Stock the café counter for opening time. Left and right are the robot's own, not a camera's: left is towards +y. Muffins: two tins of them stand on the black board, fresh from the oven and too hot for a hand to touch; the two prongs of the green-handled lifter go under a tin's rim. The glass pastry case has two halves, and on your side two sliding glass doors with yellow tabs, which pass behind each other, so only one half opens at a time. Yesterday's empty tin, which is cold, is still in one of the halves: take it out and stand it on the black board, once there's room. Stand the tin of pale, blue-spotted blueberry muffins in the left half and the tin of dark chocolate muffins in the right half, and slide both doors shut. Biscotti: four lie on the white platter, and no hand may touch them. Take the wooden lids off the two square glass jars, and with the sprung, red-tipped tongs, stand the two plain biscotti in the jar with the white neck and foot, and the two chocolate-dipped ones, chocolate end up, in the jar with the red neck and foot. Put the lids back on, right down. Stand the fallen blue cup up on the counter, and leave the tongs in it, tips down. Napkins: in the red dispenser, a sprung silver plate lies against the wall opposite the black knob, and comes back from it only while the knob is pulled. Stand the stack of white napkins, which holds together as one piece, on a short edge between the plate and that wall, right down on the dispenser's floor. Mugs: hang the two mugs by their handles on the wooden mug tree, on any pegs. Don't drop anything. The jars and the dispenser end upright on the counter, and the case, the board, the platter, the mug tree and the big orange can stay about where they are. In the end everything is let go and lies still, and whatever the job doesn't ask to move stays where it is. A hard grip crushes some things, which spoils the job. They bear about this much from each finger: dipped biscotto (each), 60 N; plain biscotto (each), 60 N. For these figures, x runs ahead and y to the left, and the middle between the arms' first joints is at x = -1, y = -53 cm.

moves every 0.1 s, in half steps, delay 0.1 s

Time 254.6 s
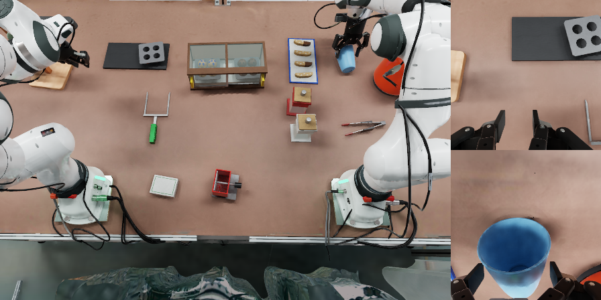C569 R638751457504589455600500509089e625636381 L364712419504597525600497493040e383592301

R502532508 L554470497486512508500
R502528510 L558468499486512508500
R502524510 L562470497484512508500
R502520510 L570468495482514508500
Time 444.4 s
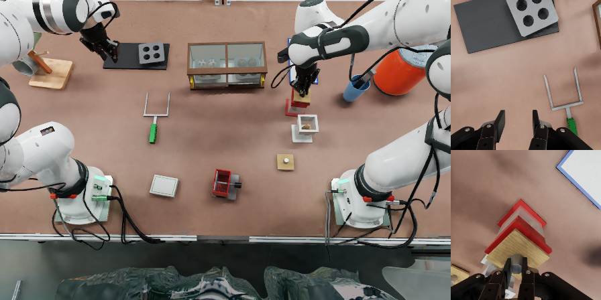C569 R578729396518595474580501560018e615593331 L393702417500600500596500473040e385592306

R500508500
R500512498
R500516498
R500518498
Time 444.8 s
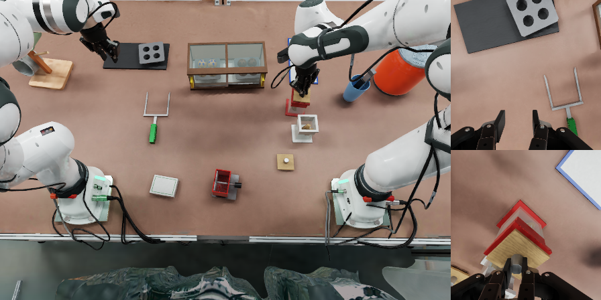C569 R578730397518595475580501560018e615593331 L393702417500600500596500473040e385592306

R502514496
R502512496
R502512496
R502512496
R502512496
R502512496
R502512496
R502512496
R502512496500500498532
R502512496500500498532
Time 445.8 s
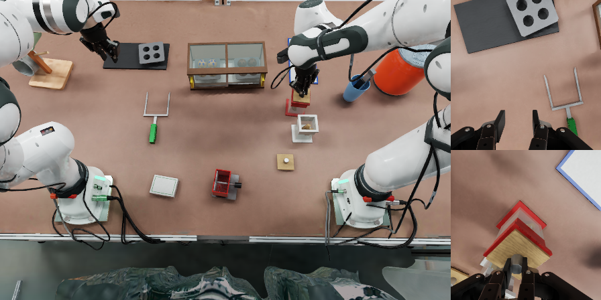C569 R578730397518595475580501560018e615594332 L393702417500600500596500473040e385592306

R502512496500500498532
R500508496498500500522
R502504496498500500509
hold
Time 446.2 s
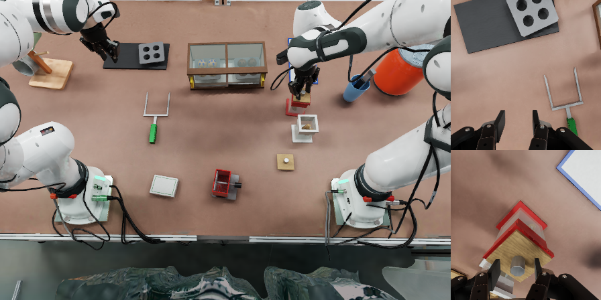C569 R578732396518595475580500560050e615594332 L393702417500600500596500473040e385592306

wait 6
R502454496
R500406494
R488410468500498500500
R473420444502496502500
R461442418502494504500
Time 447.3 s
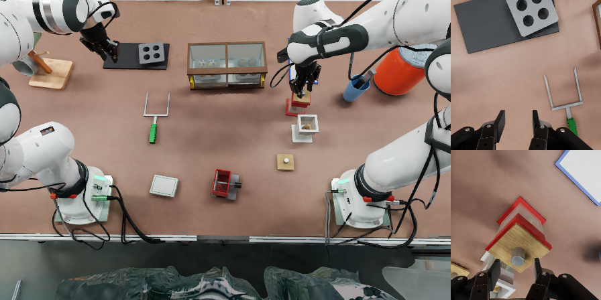C569 R578727395520594473580500560050e615593330 L393702417500600500596500473040e385592306

R451468405502492502500
R445484403502494502500
R441494407504496502500
R451492433
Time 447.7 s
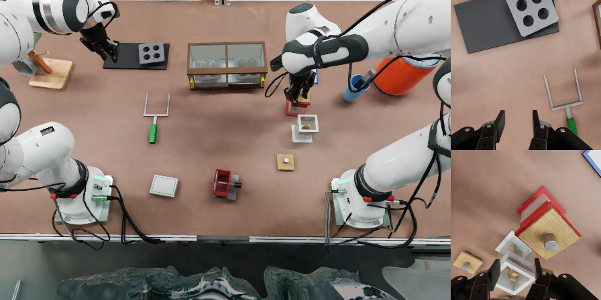C569 R570726382522594473577501564050e614592324 L393702417500600500596500473040e385592306

R457492433506498504500
R461492426506498504500
R459492416504498504500
R467488428506500504500
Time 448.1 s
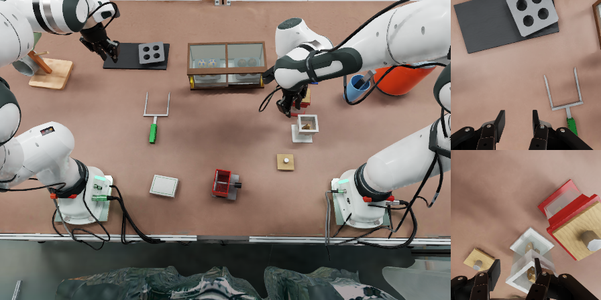C569 R565729374523593472576501565050e613592323 L393702417500600500596500473040e385592306

R477486424506500502500
R485486420508500504500
R487488408508498504500
R491486424508498504500
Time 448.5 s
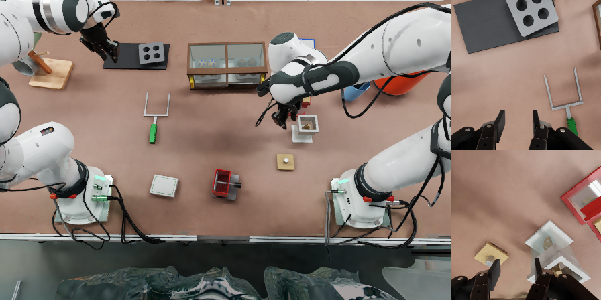C569 R561732363524593472574501567050e612591320 L393702417500600500596500473040e385592306

R497486422508498504500
R501486420508500504500
R505490410508500504500
R505488428510500504500
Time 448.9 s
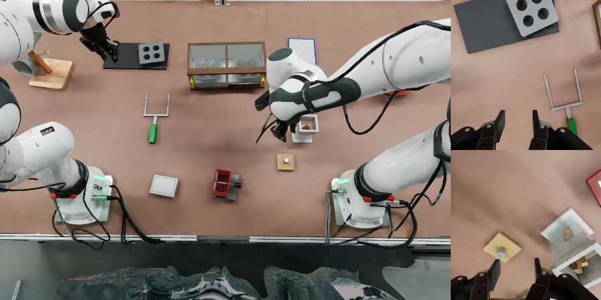C569 R560734349525593471573502568050e613591313 L393702417500600500596500473040e385592306

R509492428510500504500
R513494432510500504500
R513498434508500504500
R513498442508500504500
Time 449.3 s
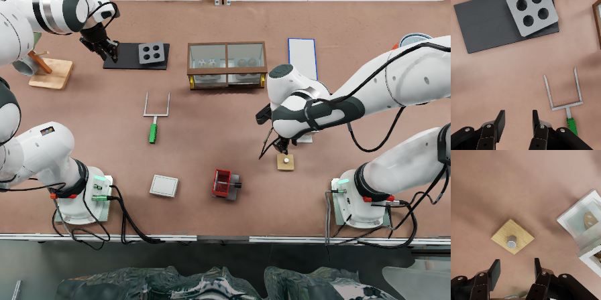C569 R562737338526592472572501570050e614590308 L393702417500600500596500473040e385592306

R510492460510500506500
R504498480510502506500
R498502494510502506500
R496504498508504506500
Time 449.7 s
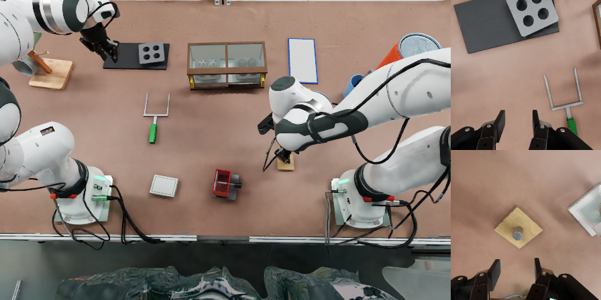C569 R563739333526593473571500570050e615590305 L393702417500600500596500473040e385592306

R494506498506504506500
R492508498504502504500
R490510496
R488512496
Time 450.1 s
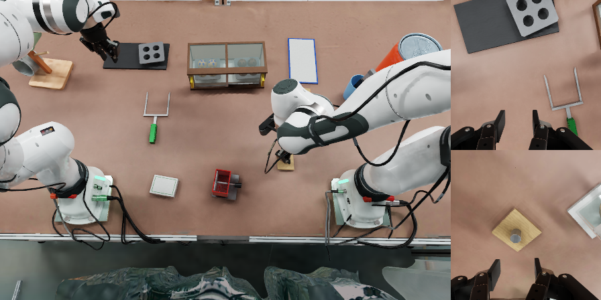C569 R564741333525593475571500571050e614590306 L393702417500600500596500473040e385592306

R488516496
R490512498
R490506500
R492500502
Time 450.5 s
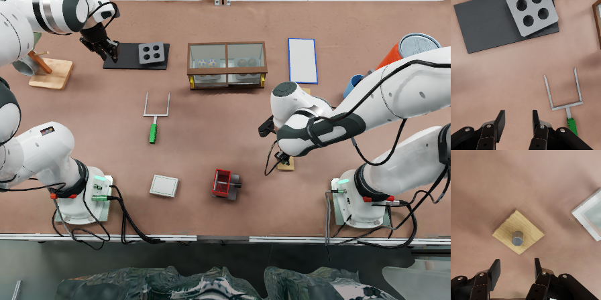C569 R563743332525593474571500570050e613590308 L393702417500600500596500473040e385592306

R492496504
R492494504
R492494506
R492494504
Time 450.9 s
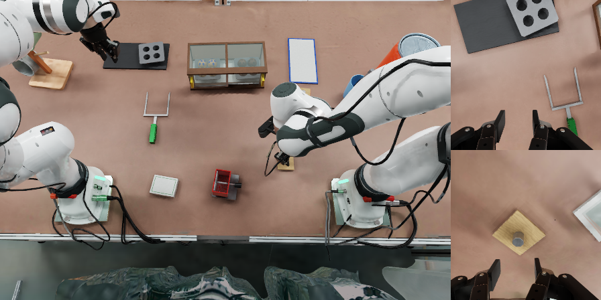C569 R563744332525593474571500570050e613590308 L393702417500600500596500473040e385592306

R494494504
R496494504
R498494504
R498494504
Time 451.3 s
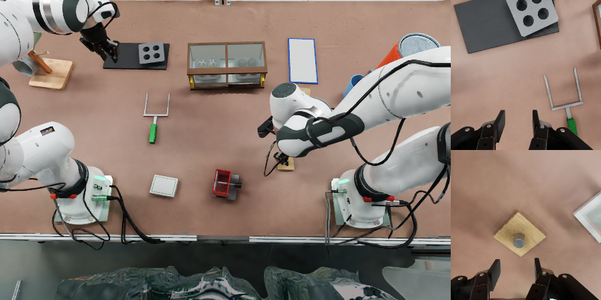C569 R562743332524594475572500570050e613590308 L393702417500600500596500473040e385592306

R500496502
R502496500
R502496500
R502496500
R502496500
R502496500
R502496500
R504496500
R504498498
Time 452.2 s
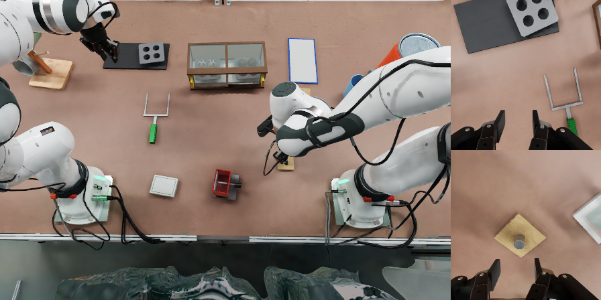C569 R562743333524594475572500570050e613590308 L393702417500600500596500473040e385592306

R504498498
R504500498
R504500498
hold
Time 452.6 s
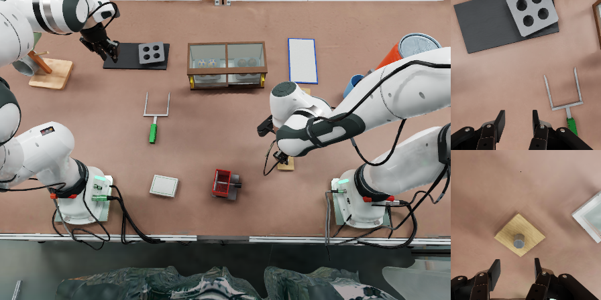C569 R562743333524594475572500570050e613590307 L393702417500600500596500473040e385592306

hold
R500514500500502500500
R496524502
R494536504
R490546506500504502500
R490556504
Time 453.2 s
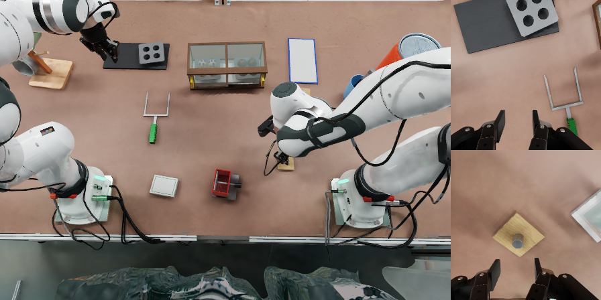C569 R562743333524594476572499569050e613590308 L393702417500600500596500473040e385592306

R490564502
R490556498
R488544496
R488534496
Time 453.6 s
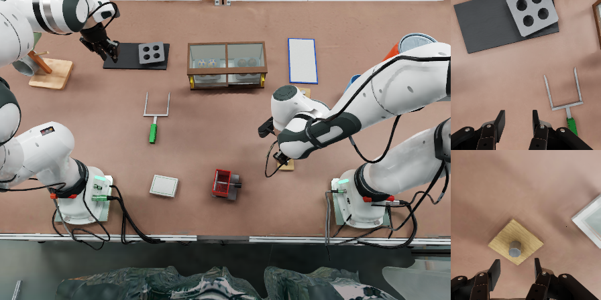C569 R563749333523594476573499568050e610591312 L393702417500600500596500473040e385592306

R486526500
R486522502
R486520502
R488520498
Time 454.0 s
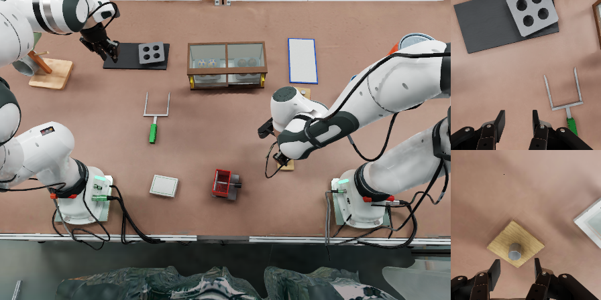C569 R562749334523595477573499568050e609591314 L393702417500600500596500473040e385592306

R492518494
R496526492
R500530494
R502524496
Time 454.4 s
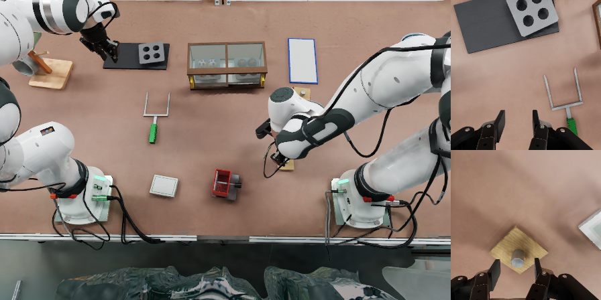C569 R561752334523594476573500569050e607593319 L393702417500600500596500473040e385592306

R504514496
R504504500500500498460
R506498502502500498460
R506496504502500498460
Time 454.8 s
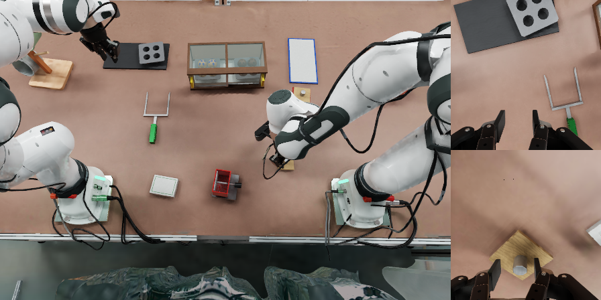C569 R560755333523594474573501568041e605594323 L393702417500600500596500473040e385592306

R508494502502500498467
R508494502502500500482
R508494502502500500482
R508494502502500500482
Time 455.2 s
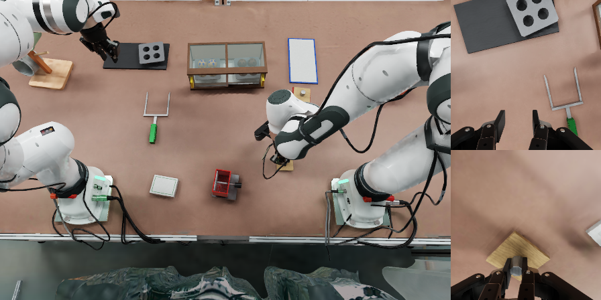C569 R560755333523594474573501568018e606593322 L393702417500600500596500473040e385592306

R508494502
R508494502
R508494502
R508494502
R508446500
R506400500
R504354502
R500322504506496502490
R500358500508494504490
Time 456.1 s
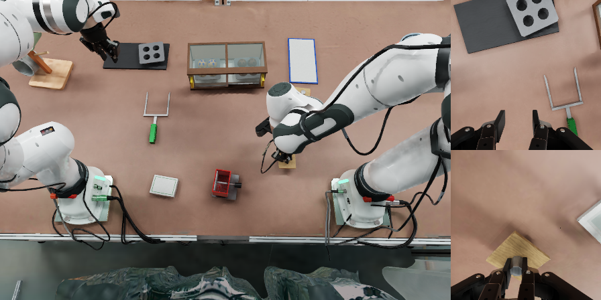C569 R561742334525592472575500567018e611591312 L393702417500600500596500473040e385592306

R504368518508494506490
R506380534504496508490
R511400554498498506490
R513418570496498508490
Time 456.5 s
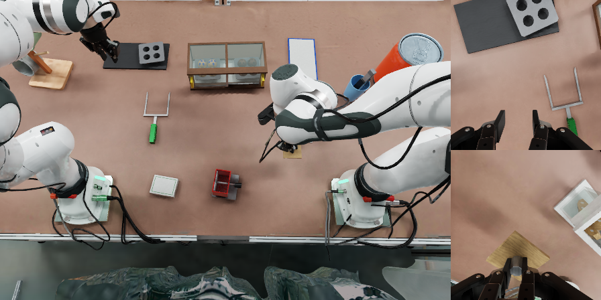C569 R562724339525594476574497567018e620590295 L393702417500600500596500473040e385592306

R519436582496498506490
R519458564496496504490
R529468560496496502490
R537474560496494500490
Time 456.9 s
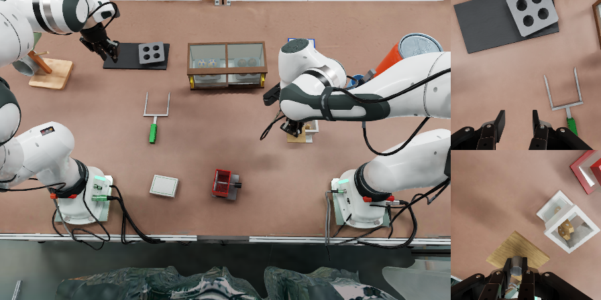C569 R565717350523594476575498566018e622590294 L393702417500600500596500473040e385592306

R545476567496494500490
R535480554496494502490
R541492548494496502490
R544504539494496502490
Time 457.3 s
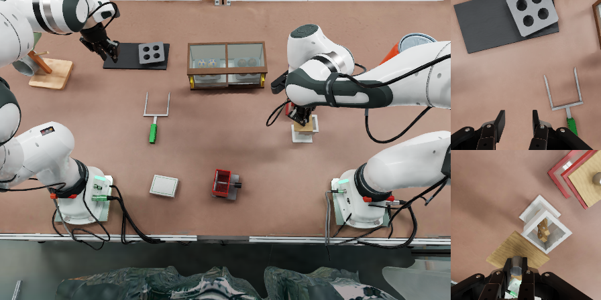C569 R571715359524594477575498566018e622590295 L393702417500600500596500473040e385592306

R548510535494494502490
R544514529494494502490
R538516524496494502490
R524522516496494502490
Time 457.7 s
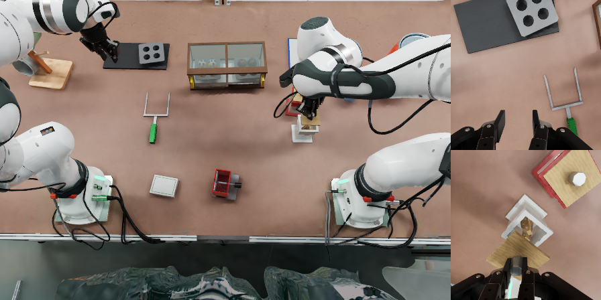C569 R580715365524594476575498566018e621590296 L393702417500600500596500473040e385592306

R512528510498494504490
R506530506498494504490
R504530506498494504490
R504528506496494504490
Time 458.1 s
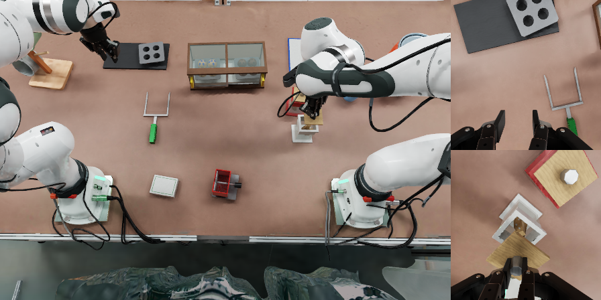C569 R582718366524594476575498566018e621590297 L393702417500600500596500473040e385592306

R504526506496494504490
R504526506496494502490
R502522506498496502490
R500516504498496504490
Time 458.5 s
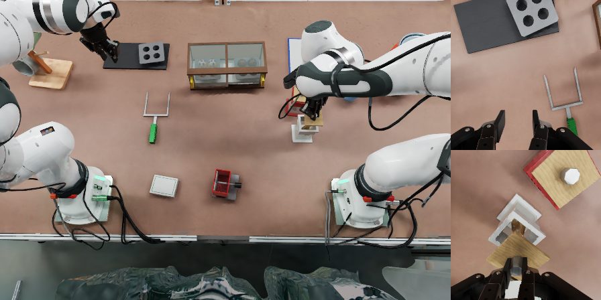C569 R583720366524594475575498566018e621590299 L393702417500600500596500473040e385592306

R498512504498496504490
R498508504498496504490
R496508502498496504490
R496508502498494504490
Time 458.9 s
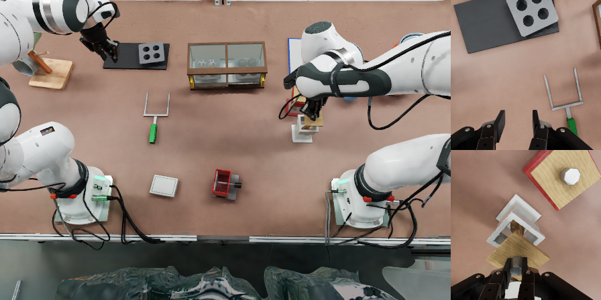C569 R583721366524594475575498566018e620590300 L393702417500600500596500473040e385592306

R498508502
R498506500
R496504498
R496502498
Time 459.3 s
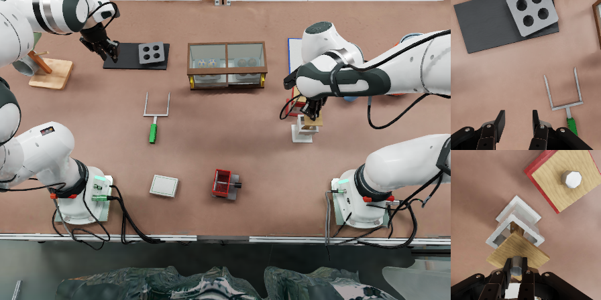C569 R583722367523594475573500568018e620590301 L393702417500600500596500473040e385592306

R496500498
R496498498
R496498498
R496498498
R496498498
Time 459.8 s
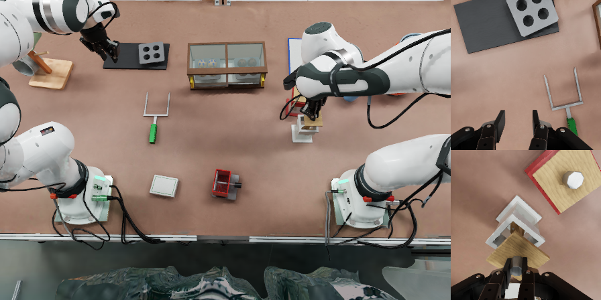C569 R583723367524594475573500569018e620590301 L393702417500600500596500473040e385592306

R496498498
R496498500
R498498500
hold
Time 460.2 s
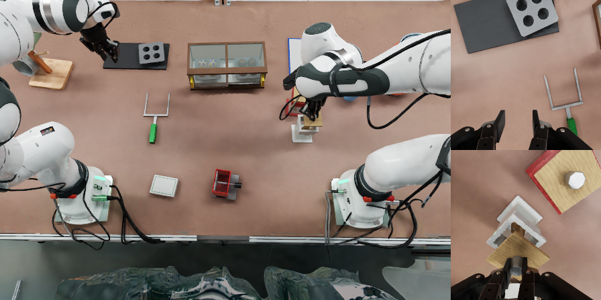C569 R583723366523594475573500569018e620590301 L393702417500600500596500473040e385592306

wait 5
R498504500
R496512498
R496520496
R496526494500502502490
R498526494
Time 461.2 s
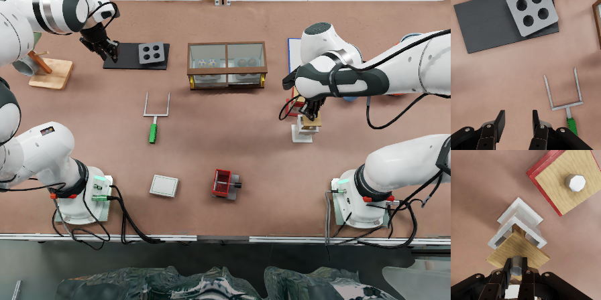C569 R582723367523594476573500569018e620590301 L393702417500600500596500473040e385592306

R500528494
R500530494
R500528492
R500524492
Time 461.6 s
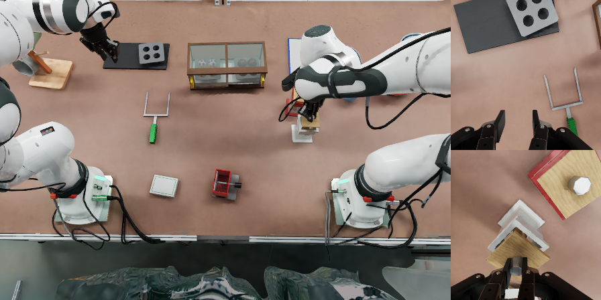C569 R581725367522595476573501568018e619590302 L393702417500600500596500473040e385592306

R502518494
R502514494
R502512496
R502512496
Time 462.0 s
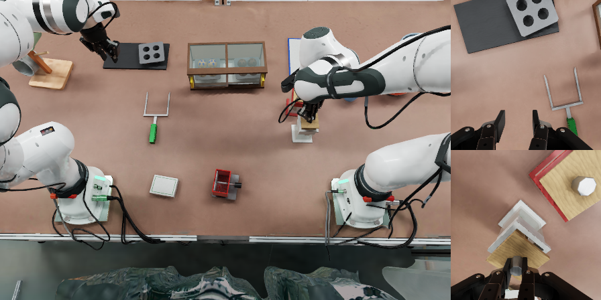C569 R581727366522595476573501569018e619590303 L393702417500600500596500473040e385592306

R502510496
R502508496
R502504498
hold
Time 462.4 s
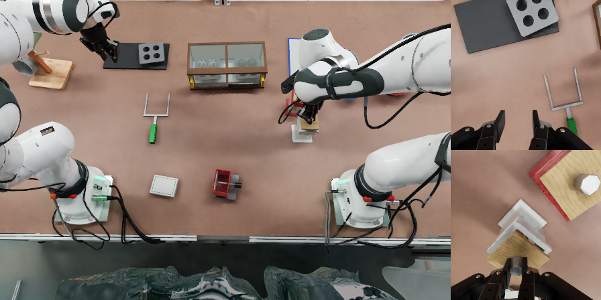C569 R581728366522594475573501568018e618590304 L393702417500600500596500473040e385592306

hold
R500504500
R500508500
R502508500
R502506500
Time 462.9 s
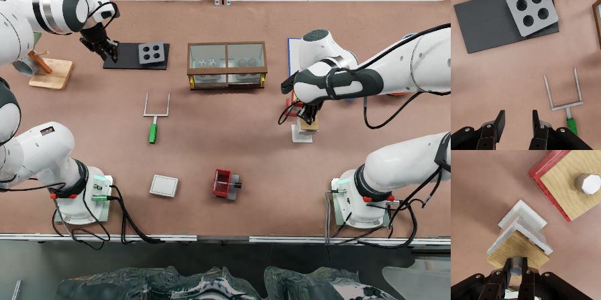C569 R581728366522594475574501568018e618590305 L393702417500600500596500473040e385592306

hold
hold
R502504502
R502506504
R502510504
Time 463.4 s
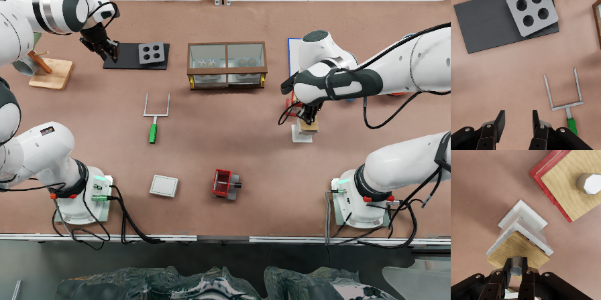C569 R581729366521594475574501567018e618590305 L393702417500600500596500473040e385592306

R504512502
R504516502
R504516502
R504514500
